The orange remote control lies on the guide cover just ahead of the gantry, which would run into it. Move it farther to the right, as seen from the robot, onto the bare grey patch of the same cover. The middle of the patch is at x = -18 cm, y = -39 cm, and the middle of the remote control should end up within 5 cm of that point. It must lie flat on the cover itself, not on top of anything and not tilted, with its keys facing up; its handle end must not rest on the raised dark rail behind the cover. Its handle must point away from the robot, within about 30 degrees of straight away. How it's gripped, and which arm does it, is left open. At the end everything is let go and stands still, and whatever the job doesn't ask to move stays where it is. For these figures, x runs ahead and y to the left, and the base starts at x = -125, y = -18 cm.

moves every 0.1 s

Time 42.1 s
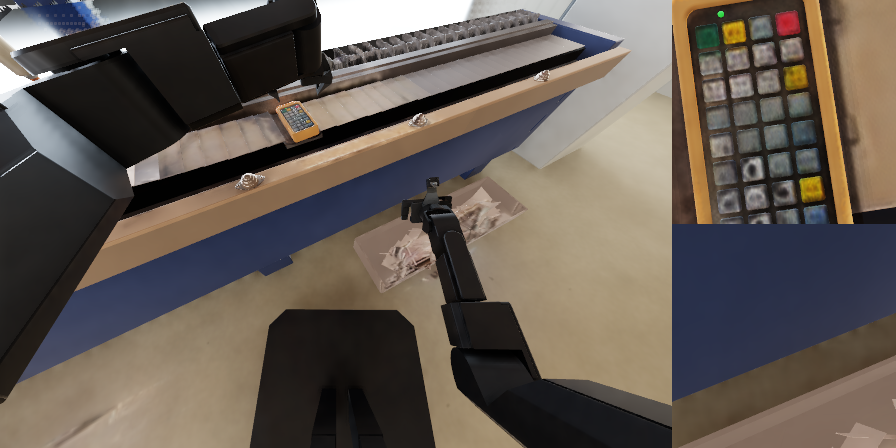C560 R571633346506553584599486502099e579609228 L475566378485588546594499533098e432525308

hold
hold
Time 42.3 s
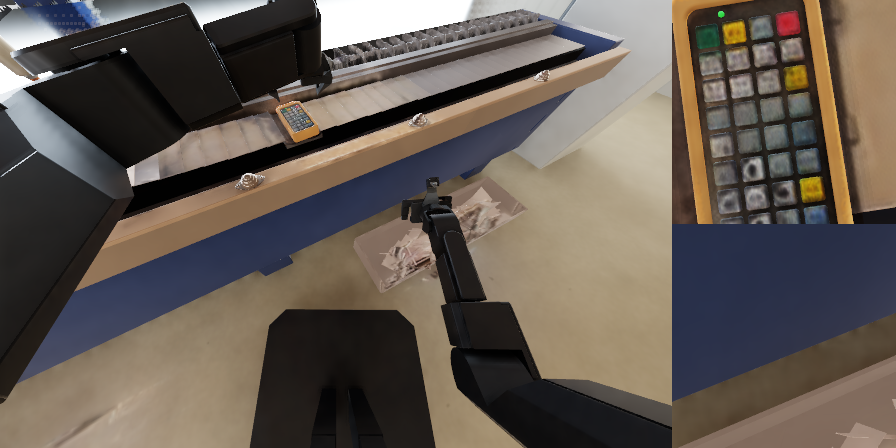C560 R571633346506553584599486502099e579609228 L475566378485588546594499533098e432525308

done
